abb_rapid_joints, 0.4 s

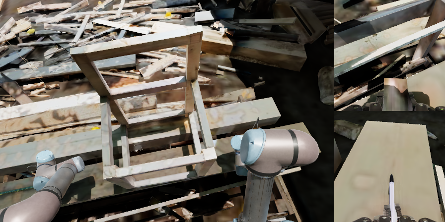R joints 77 -56 136 -187 -127 -116, 453 -508 709, 12 -63 -77, -99 -16 -2, 8. L joints 103 -68 115 -116 -72 34, 364 690 742, -41 22 -89, 40 91 4, 34. Camera 9 -16 1977, 54 2 -84, -14 -98 -11
T_ROB_R: MoveAbsJ [77.4,-56.3,135.7,-187.2,-126.7,-116.3], vmax, fine, tool0;
T_ROB_R: g_MoveTo 7.7;
T_ROB_L: MoveAbsJ [103.0,-67.5,115.4,-116.0,-72.0,33.7], vmax, fine, tool0;
T_ROB_L: g_MoveTo 33.9;

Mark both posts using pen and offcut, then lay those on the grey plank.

T_ROB_R: MoveAbsJ [77.4,-56.4,135.7,-187.0,-126.6,-116.3], vmax, fine, tool0;
T_ROB_R: g_MoveTo 0.1;
T_ROB_L: MoveAbsJ [95.8,-77.1,114.7,-125.0,-71.9,27.3], vmax, fine, tool0;
T_ROB_L: g_MoveTo 0.0;
